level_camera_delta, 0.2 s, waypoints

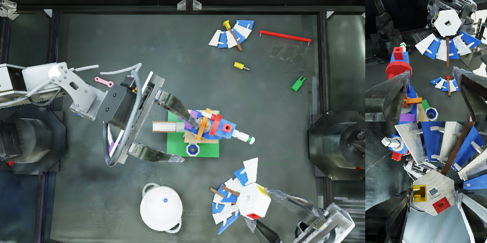R 122 388 -106, -75 22 63, -54 36 -76, 50. L -1 391 2, 87 25 -42, -43 -5 -90, 56. Camera 694, -2 100 9, 100 2 0

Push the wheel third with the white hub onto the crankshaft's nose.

R508511514501499494458 L508501512502499498501
